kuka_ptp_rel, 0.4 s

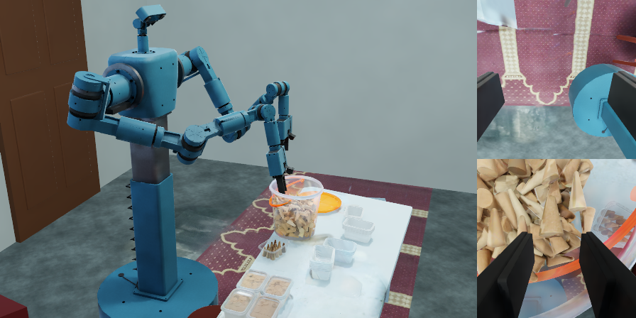R joints 162 -115 29 38 36 -94 -132, 599 -62 188, 24 -10 -96, 10 -99 13, 32. L joints -118 -88 106 -109 -14 132 -22, 472 409 176, 4 -3 -100, -2 -100 3, 72. Camera 1042 -1734 939, -33 88 -34, 94 35 0

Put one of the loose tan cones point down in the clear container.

R: PTP_REL {A1 -0.55, A2 0.20, A3 -1.60, A4 -0.82, A5 0.71, A6 1.70, A7 0.11}
